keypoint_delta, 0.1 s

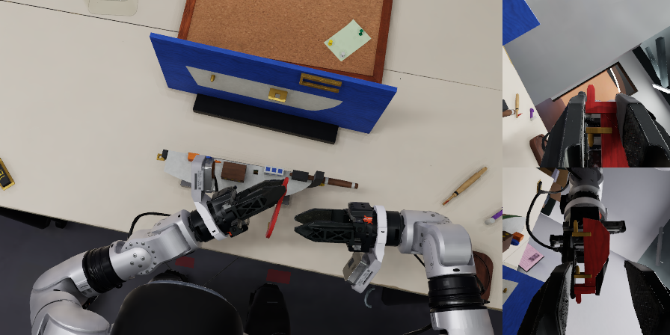R 73 738 120, -100 3 5, -5 -87 -50, 41. L 39 725 169, 88 -28 38, -6 -86 -50, 21. Camera 940, 0 96 26, 100 0 0

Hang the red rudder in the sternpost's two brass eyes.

R484501500500499501501499500 L500500500501518511499482489
